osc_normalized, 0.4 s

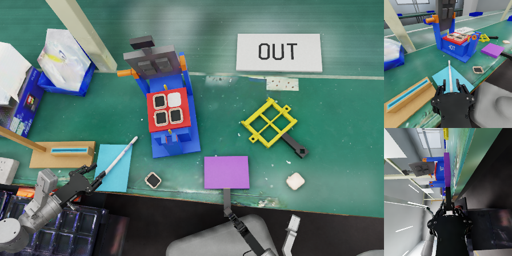R 198 -84 9, 94 33 0, 0 -1 -100, 17. L 428 247 60, 50 -76 -43, -83 -55 0, 33. Camera 142 -60 857, 37 0 -93, -31 -94 -12

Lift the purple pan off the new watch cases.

[0.000, -0.001, 0.037, 0.002, 0.008, 0.000, 1.00, 0.000, 0.000, 0.000, 0.000, 0.000, 0.000, 0.04]
